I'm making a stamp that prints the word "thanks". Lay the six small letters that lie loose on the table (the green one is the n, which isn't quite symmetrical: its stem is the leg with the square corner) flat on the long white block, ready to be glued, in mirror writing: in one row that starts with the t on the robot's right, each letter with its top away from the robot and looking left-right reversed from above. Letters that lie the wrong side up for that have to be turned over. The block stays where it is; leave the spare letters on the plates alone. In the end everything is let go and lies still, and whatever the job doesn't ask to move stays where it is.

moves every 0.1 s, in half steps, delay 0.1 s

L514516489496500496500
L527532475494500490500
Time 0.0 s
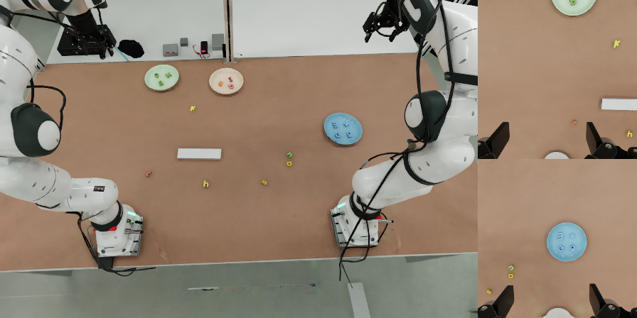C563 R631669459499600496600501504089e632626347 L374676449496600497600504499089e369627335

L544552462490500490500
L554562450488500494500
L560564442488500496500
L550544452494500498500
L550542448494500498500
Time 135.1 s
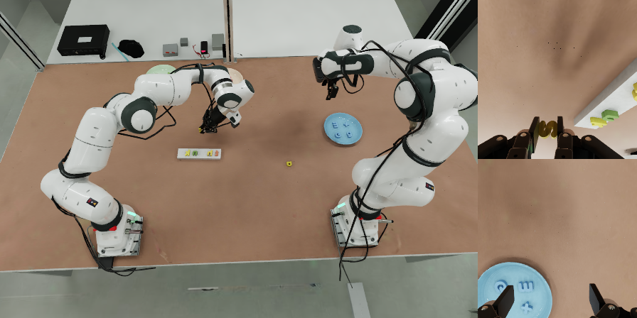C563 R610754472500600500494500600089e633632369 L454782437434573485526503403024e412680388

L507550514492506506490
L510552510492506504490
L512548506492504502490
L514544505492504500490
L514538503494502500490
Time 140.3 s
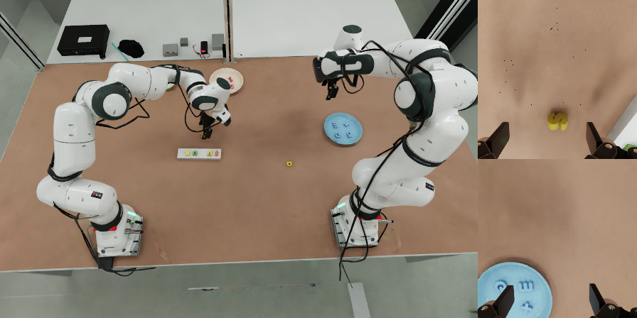C563 R610754472500600500494500600089e633632369 L453793440467594491523499403089e392664390

L505490484514500447500
L506486488514500447500
L506484492514502447500
L508482496514504449500
L510482500516506449500
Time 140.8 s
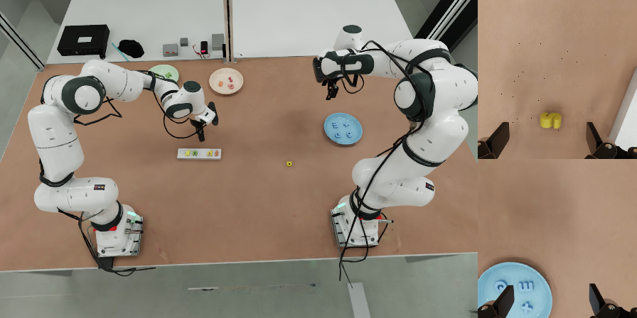C563 R610754472500600500494500600089e633632369 L452794437501600499525498403089e375654386

L514480505516506447500
L516480507518506447500
L516480509518508447500
L518480509518508449500
L524484509516508449500
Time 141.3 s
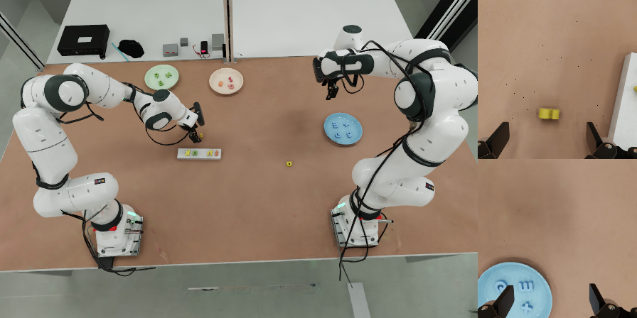C563 R610754472500600500494500600089e633632369 L450793436533594507526498403089e363653385

L530496511514508453500
L532508511514508455500
L535512513509508464500
L535514513509508466500
L535512515509508466500
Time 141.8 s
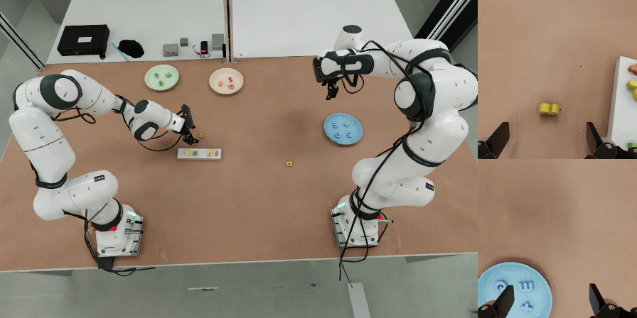C563 R610754472500600500494500600089e633632369 L449793435553583513526499403089e354658388

L533508519511506468500
L529508519511506470500
L529506519509506476500
L529504519509506480500
L529500521509506484500
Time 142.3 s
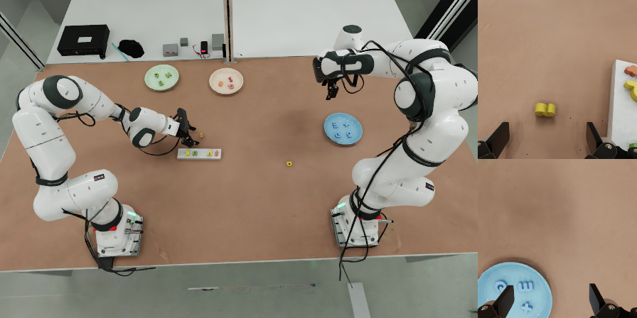C563 R610754472500600500494500600089e633632369 L450795435564575515525498403089e349666393

L529498525508506488500
L527498525508506490500
L527498525508506492500
L523500523506504492500
L519502515502504494500e486528511
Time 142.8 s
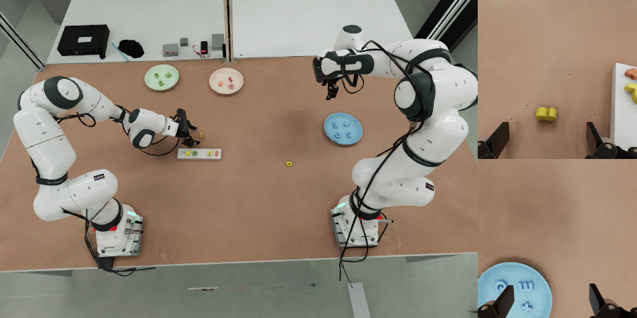C563 R610754472500600500494500600089e633632369 L451795436567572516524500403089e347669394

L516502509
L510500502
hold
L494500498
L492498496
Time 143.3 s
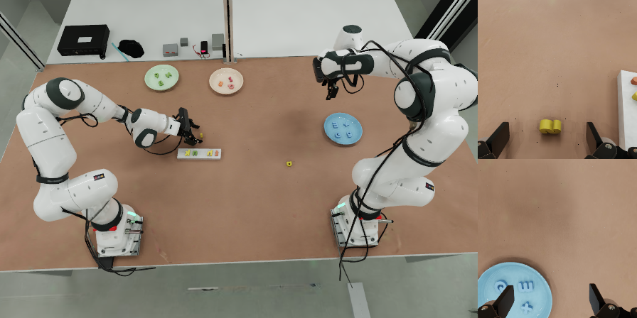C563 R610754472500600500494500600089e633632369 L454795438570570516522500403089e346674396

L492498496
L494498496
L496498496
L496498496
L496496496
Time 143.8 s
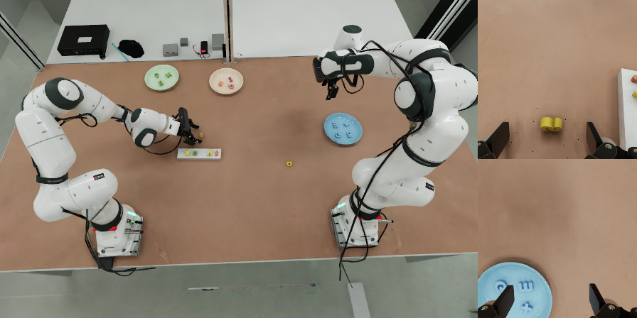C563 R610754472500600500494500600089e633632369 L454795438569570516522500403089e345674396

L496496496
L496496496
L498496494500500502460
L498496492500500502460
L498496492500500502460
L498496494500500502460
L498496498500500502460
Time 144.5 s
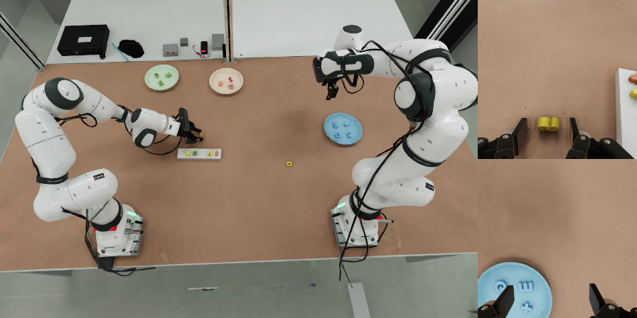C563 R610754472500600500494500600089e633632369 L454795437569570515522499402050e345673396

L500496498502500502460
L500496500502500502471
L498498500500500502476
L498498500500500502476
L500500500500500502476
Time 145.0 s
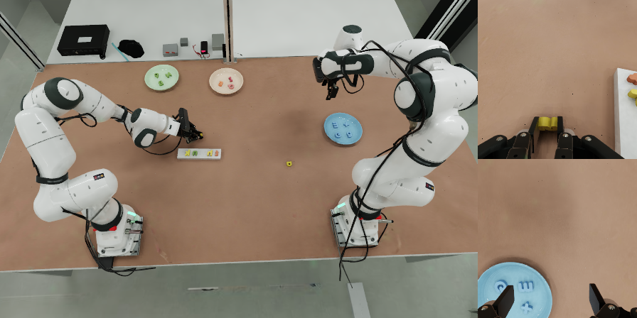C563 R610754472500600500494500600089e633632369 L454795437569571515522500402024e346673395

L500492500
L500486498
L500472500
L500460500
L494452498500500504490
